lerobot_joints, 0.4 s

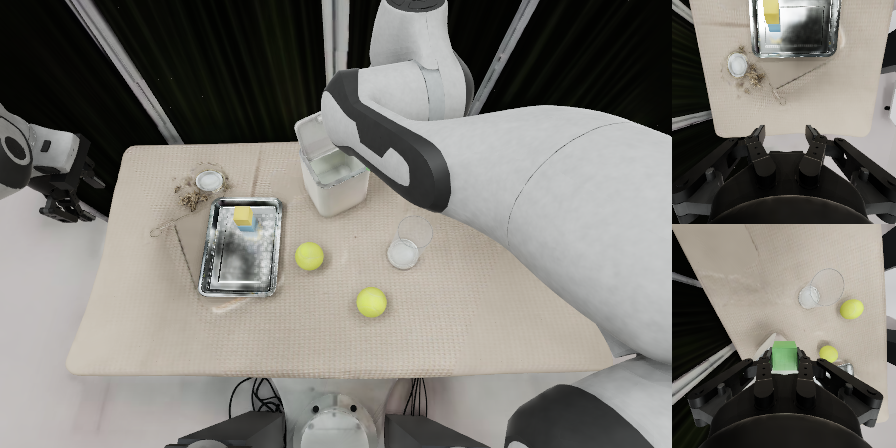R joints 11 15 5 -107 1 122 77, 596 -82 242, -1 3 -100, -96 29 2, 32. L joints 14 9 12 -121 -6 130 75, 510 491 207, 2 -4 -100, -100 -1 -2, 64. Camera 194 -11 853, 39 2 -92, 2 -100 -1
{"right_j1.pos": 10.9, "right_j2.pos": 15.3, "right_j3.pos": 4.9, "right_j4.pos": -107.0, "right_j5.pos": 0.7, "right_j6.pos": 122.2, "right_j7.pos": 76.7, "right_grip.pos": 38, "left_j1.pos": 14.4, "left_j2.pos": 9.5, "left_j3.pos": 12.3, "left_j4.pos": -121.3, "left_j5.pos": -6.1, "left_j6.pos": 130.1, "left_j7.pos": 75.0, "left_grip.pos": 75}

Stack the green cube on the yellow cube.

{"right_j1.pos": 14.8, "right_j2.pos": 14.7, "right_j3.pos": 6.9, "right_j4.pos": -105.5, "right_j5.pos": -2.2, "right_j6.pos": 120.0, "right_j7.pos": 80.6, "right_grip.pos": 0, "left_j1.pos": 14.7, "left_j2.pos": 10.4, "left_j3.pos": 13.2, "left_j4.pos": -121.0, "left_j5.pos": -3.0, "left_j6.pos": 130.9, "left_j7.pos": 74.6, "left_grip.pos": 75}
